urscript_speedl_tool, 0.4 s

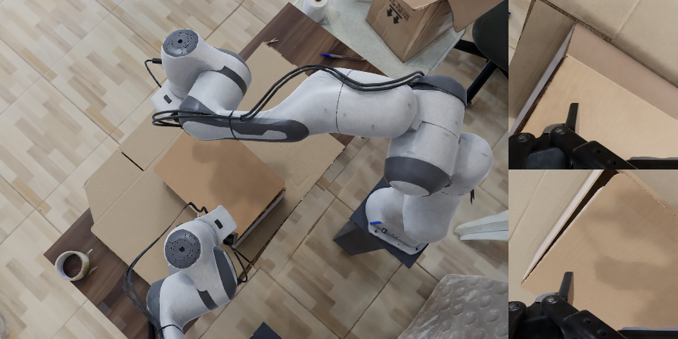R -140 1072 381, 0 99 -14, 99 -1 -12, 88. L -114 1148 120, 5 98 19, -99 2 17, 88. Camera 1375, 0 97 24, 100 0 0

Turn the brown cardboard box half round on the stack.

speedl(in_tool([-0.037, 0.138, 0.001, 0.09, -0.07, 0.71]), a=5) # right
rq_move(0) # right
speedl(in_tool([-0.031, 0.115, 0.004, 0.12, 0.01, 0.68]), a=5) # left
rq_move(0) # left
